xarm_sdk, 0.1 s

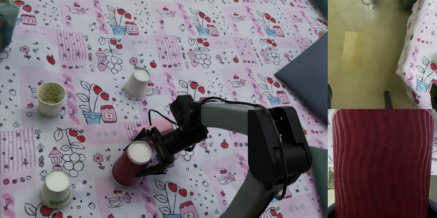R 283 -154 74, 10 86 -51, -100 9 -5, 70. L 269 277 322, 46 1 -89, 3 -100 0, 98. Camera 76 199 846, 32 -53 -79, -50 -80 33
right.set_servo_cartesian([283.4, -154.4, 74.3, -174.9, 59.4, -90.5])
right.set_gripper_position(609)
left.set_servo_cartesian([268.9, 277.3, 321.7, 179.7, -27.6, 1.7])
left.set_gripper_position(850)

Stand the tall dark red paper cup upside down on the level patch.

right.set_servo_cartesian([283.4, -154.5, 74.1, -174.5, 59.4, -90.1])
right.set_gripper_position(596)
left.set_servo_cartesian([269.0, 277.3, 321.9, 179.8, -27.7, 1.7])
